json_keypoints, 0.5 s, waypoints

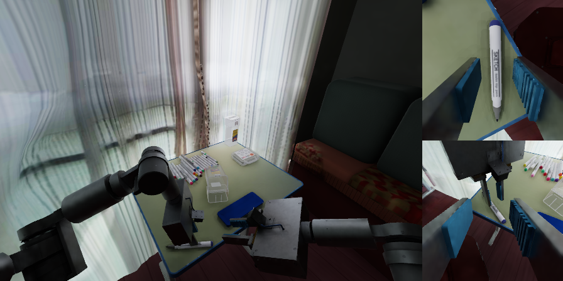R 325 -54 170, 38 75 -54, 89 -45 0, 37. L 384 51 59, 2 -24 -97, -100 -6 -1, 30. Base. Camera 51 -1 580, 87 0 -50, 0 -100 0
{"right": {"points": [279.4, -144.0, 234.7, 299.0, -40.8, 170.1, 350.3, -66.5, 170.1]}, "left": {"points": [381.0, 80.5, 175.0, 358.8, 49.9, 58.4, 409.1, 53.1, 58.8]}, "base": [0.0, 0.0, 0.000]}

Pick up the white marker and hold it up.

{"right": {"points": [279.3, -143.9, 234.6, 299.4, -40.9, 169.8, 349.6, -66.1, 169.9]}, "left": {"points": [381.8, 73.3, 165.9, 358.7, 45.0, 48.8, 409.1, 48.4, 48.9]}}
